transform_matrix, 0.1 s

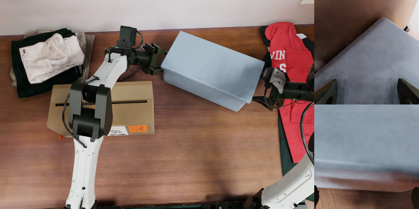R 408 -340 86, 43 66 -62, 89 -44 14, 85. L 555 -16 62, 17 -85 -50, 63 -30 72, 64. Camera 71 20 798, 38 1 -93, -4 -100 -2
right matrix: 0.179 0.886 0.428 0.408 0.606 -0.442 0.661 -0.340 0.775 0.141 -0.616 0.086; gripper: 0.085
left matrix: 0.761 0.627 0.166 0.555 0.430 -0.297 -0.853 -0.016 -0.486 0.720 -0.495 0.062; gripper: 0.064

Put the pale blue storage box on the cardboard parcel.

right matrix: 0.185 0.882 0.432 0.407 0.572 -0.455 0.683 -0.322 0.799 0.121 -0.589 0.100; gripper: 0.086
left matrix: 0.802 0.580 0.144 0.550 0.373 -0.298 -0.879 -0.037 -0.466 0.758 -0.455 0.078; gripper: 0.065
